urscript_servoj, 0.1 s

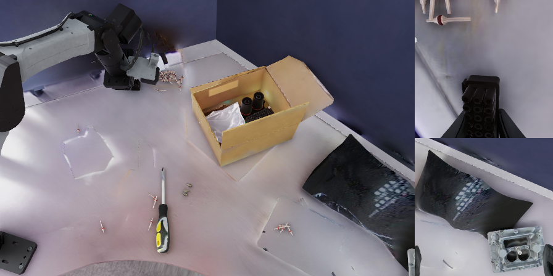R joints -13 77 98 -85 -5 -11, 270 -447 299, 45 -1 -89, -2 -100 1, 98. L joints -15 135 111 -55 -2 61, 485 275 22, 20 -1 -98, -95 -25 -19, 23. Camera -24 -103 811, 46 14 -88, 29 -96 0
servoj([-0.2241, 1.3385, 1.7083, -1.4765, -0.0865, -0.1838]) # right
rq_move(0) # right
servoj([-0.2689, 2.3496, 1.9391, -0.9627, -0.0424, 1.0589]) # left
rq_move(195) # left

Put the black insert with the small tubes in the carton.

servoj([-0.2718, 2.3399, 2.0267, -1.0813, -0.0395, 1.0499]) # left
rq_move(219) # left
